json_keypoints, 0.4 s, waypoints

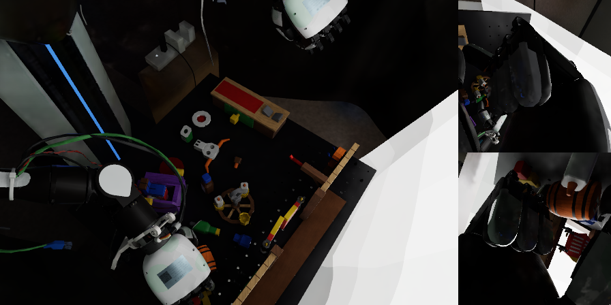R 519 -168 20, 30 56 -77, -88 48 0, 58, tips 37 113 72, 39 31 78, 24 75 5, 40 72 -8, 55 71 -20. L 433 272 212, -20 -3 -98, 98 -10 -19, 0, tips 20 -84 76, 18 -57 77, 14 -73 18, 31 -74 7, 48 -74 -3. Camera 628 -214 665, -28 38 -88, 80 59 0
{"right": {"points": [483.4, -235.4, 112.9, 553.4, -186.6, 20.0, 485.1, -149.7, 20.3], "thumb": [37.1, 112.6, 71.7], "index": [38.9, 31.3, 78.2], "middle": [24.1, 74.7, 5.4], "ring": [39.9, 72.1, -7.8], "little": [55.2, 70.5, -19.6]}, "left": {"points": [456.7, 275.9, 329.9, 442.8, 270.9, 210.4, 423.3, 272.8, 214.2], "thumb": [19.7, -84.3, 76.0], "index": [17.6, -57.4, 77.2], "middle": [14.3, -73.2, 17.8], "ring": [30.9, -73.5, 7.4], "little": [47.8, -73.6, -2.8]}}

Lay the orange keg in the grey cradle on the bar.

{"right": {"points": [484.1, -234.5, 112.8, 529.3, -172.2, 20.1, 509.5, -161.7, 20.2], "thumb": [37.6, 108.2, 71.4], "index": [39.3, 35.3, 77.5]}, "left": {"points": [456.7, 276.1, 329.8, 442.8, 270.9, 210.3, 423.2, 272.8, 214.1], "middle": [14.2, -73.2, 17.7]}}
